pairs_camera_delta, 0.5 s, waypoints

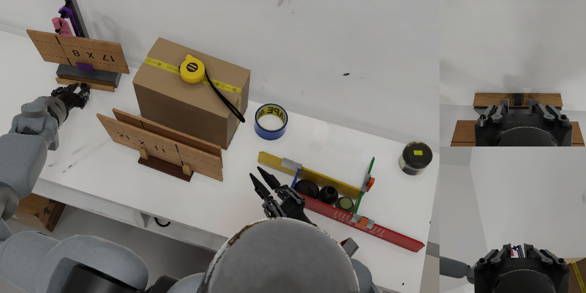R 79 58 1112, -63 -78 2, 65 -52 55, 23. L -390 -169 1508, 15 -42 89, -98 -16 9, 35. Camera 1300, 0 -44 -90

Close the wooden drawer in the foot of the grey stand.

R: position x=+0 y=+0 z=+0 rotation rx=+0.0 ry=+0.1 rz=+0.1 grip=+1 | L: position x=+2 y=-10 z=+4 rotation rx=+0.1 ry=+0.1 rz=+0.0 grip=+1
